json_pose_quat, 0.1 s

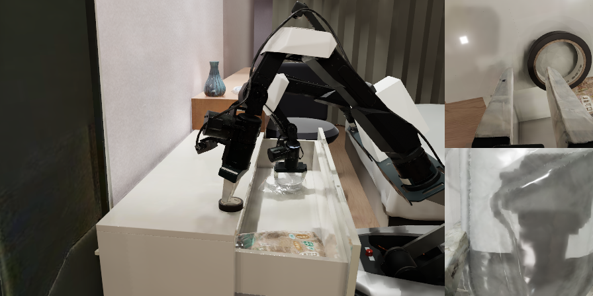R 217 -275 106, 2 -43 -90, -100 -5 0, 100. L 409 438 328, 26 -6 -96, -26 -97 -1, 29. Camera 321 1316 699, 11 -95 -28, -99 -11 -1
{"right": {"position": [0.217, -0.275, 0.106], "rotation": [0.152, 0.707, -0.673, 0.158], "gripper": 0.100}, "left": {"position": [0.409, 0.438, 0.328], "rotation": [0.015, 0.982, -0.129, 0.136], "gripper": 0.029}}

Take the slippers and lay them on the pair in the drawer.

{"right": {"gripper": 0.101}, "left": {"position": [0.409, 0.437, 0.315], "rotation": [0.017, 0.982, -0.131, 0.133]}}
